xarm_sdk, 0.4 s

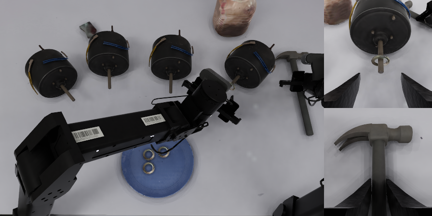R 422 -426 19, 71 -1 -71, -2 -100 -1, 20. L 335 -169 81, 64 -57 -52, -67 -74 -1, 57. Camera -3 -8 701, 43 1 -90, 0 -100 -1
right.set_servo_cartesian([422.1, -425.6, 18.6, -179.2, -44.9, -1.7])
right.set_gripper_position(193)
left.set_servo_cartesian([335.5, -168.6, 81.4, -179.1, -58.7, -42.9])
left.set_gripper_position(555)

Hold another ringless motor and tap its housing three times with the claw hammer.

right.set_servo_cartesian([426.5, -427.3, 13.4, -179.6, -47.0, -2.1])
right.set_gripper_position(432)
left.set_servo_cartesian([335.9, -168.6, 81.7, -179.1, -58.7, -43.0])
left.set_gripper_position(565)
